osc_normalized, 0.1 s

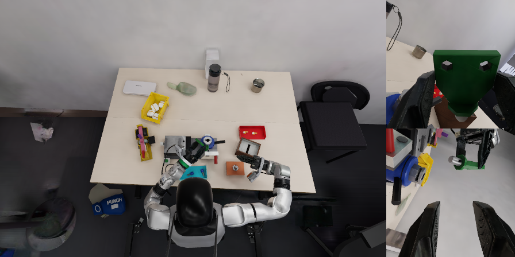R 244 -207 186, 37 93 -7, -31 20 93, 33. L 304 -36 215, 68 -70 23, -67 -45 60, 54. Camera 2 0 1058, 41 0 -91, -4 -100 -2

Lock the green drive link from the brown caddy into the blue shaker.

[0.000, -0.002, -0.002, 0.000, 0.000, 0.000, 0.17, 0.031, -0.017, 0.008, 0.083, -0.012, 0.087, 0.16]
